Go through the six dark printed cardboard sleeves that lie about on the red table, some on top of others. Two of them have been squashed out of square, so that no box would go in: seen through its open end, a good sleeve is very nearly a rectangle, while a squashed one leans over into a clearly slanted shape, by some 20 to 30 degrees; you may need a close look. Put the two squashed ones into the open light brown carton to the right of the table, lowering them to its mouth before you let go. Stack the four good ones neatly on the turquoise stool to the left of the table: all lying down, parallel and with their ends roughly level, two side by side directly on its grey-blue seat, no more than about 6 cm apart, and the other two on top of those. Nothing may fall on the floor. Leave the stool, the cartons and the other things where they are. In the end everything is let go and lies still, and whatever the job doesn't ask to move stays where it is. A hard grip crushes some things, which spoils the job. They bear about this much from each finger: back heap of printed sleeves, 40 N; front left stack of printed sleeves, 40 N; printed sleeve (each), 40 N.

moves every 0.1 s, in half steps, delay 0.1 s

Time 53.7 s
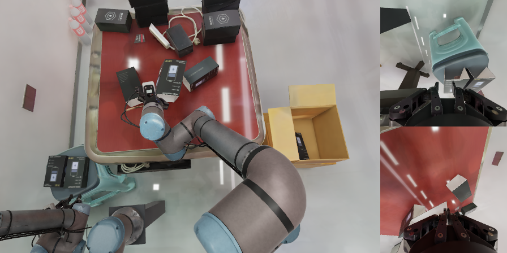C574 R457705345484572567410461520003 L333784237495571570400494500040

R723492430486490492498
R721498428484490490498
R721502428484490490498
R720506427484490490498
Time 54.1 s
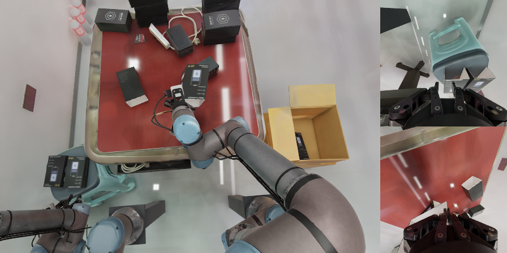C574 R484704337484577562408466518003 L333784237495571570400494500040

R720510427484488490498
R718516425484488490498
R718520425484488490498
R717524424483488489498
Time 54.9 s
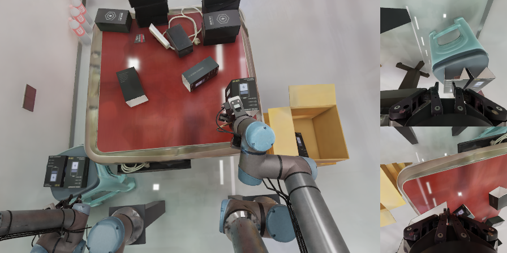C574 R538709320487586549403478513003 L333784237495571570400494500040

R717534433484488490498
R717536435484488490498
R717538438486488489498
R717540441486490489498
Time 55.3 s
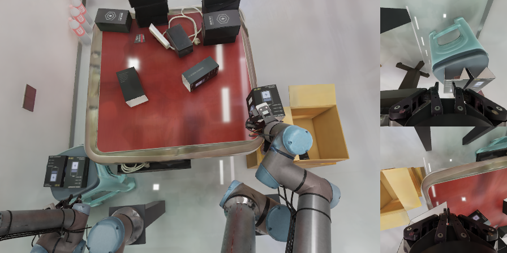C574 R564713312489590542402483510003 L333784237495571570400494500040

R720544444486490489498
R721544448486490489498
R723548452486490489498
R724550454486490489498
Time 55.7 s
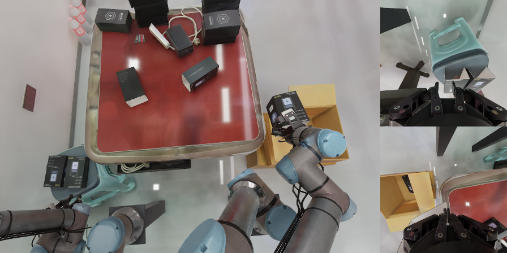C574 R591719306491593536401488506003 L333784237495571570400494500040

R723558458487490490498
R723564461489490489498
R717580464489490489498
R712594467489492489498
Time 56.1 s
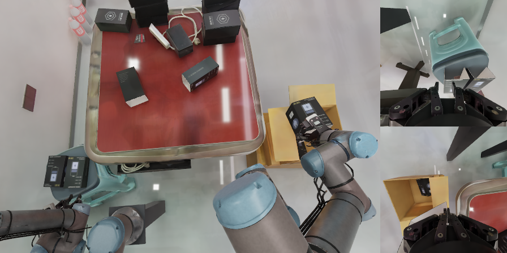C574 R617726301494595531400492503003 L333784237495571570400494500040

R696620468489492489498
R682640471490492490498
R654660477490494490498
R628674480491494492498
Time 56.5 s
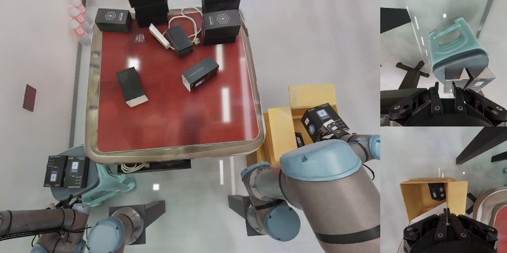C574 R640740298497596526400497500003 L333784237495571570400494500040

R596674485493494493498
R571668488494496494498
R547648492496496496498
R531630494
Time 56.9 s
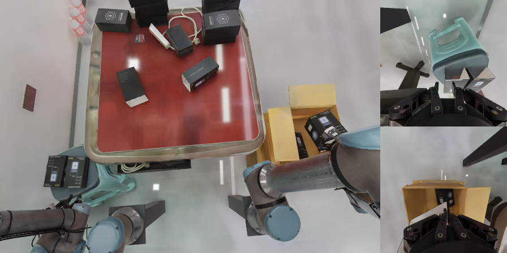C574 R651761296499597523400499498003 L333784237495571570400494500040

R518604496
R511582497
R507554499
R506532500
